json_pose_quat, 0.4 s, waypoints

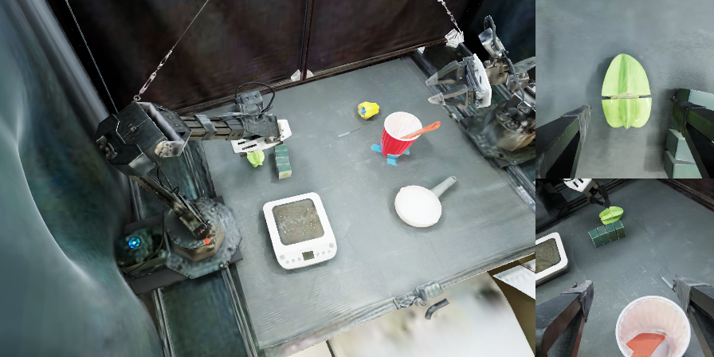R 64 -158 252, 39 86 -33, 86 -47 -19, 59. L 177 251 80, 49 0 -87, 1 -100 1, 59. Camera -387 427 886, 48 -18 -86, -35 -94 0
{"right": {"position": [0.064, -0.158, 0.252], "rotation": [0.358, -0.727, -0.371, -0.453], "gripper": 0.059}, "left": {"position": [0.177, 0.251, 0.080], "rotation": [0.003, 0.967, 0.006, 0.255], "gripper": 0.059}}

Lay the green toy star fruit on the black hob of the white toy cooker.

{"right": {"rotation": [0.359, -0.727, -0.371, -0.453]}, "left": {"position": [0.195, 0.254, 0.020], "rotation": [0.001, 0.967, 0.011, 0.255]}}
